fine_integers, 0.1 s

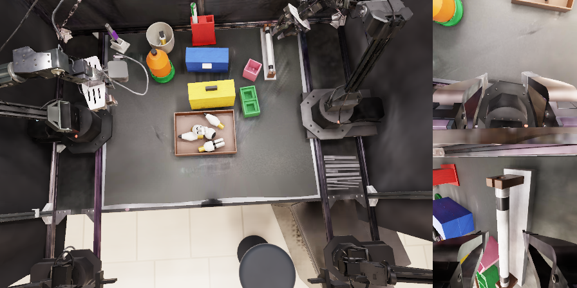R 333 -300 68, -13 70 -70, -2 -71 -71, 40. L 32 282 254, 2 -15 -99, -99 -15 0, 42. Camera -287 -21 1020, 19 -1 -98, -6 -100 0
33320,-29977,6756,-23496,-384,1642,3989,3248,28176,25406,23076,-19800,1752,4166

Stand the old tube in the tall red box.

33198,-29524,6613,-23393,-499,1626,4046,3250,28155,25367,23087,-19810,1732,4216
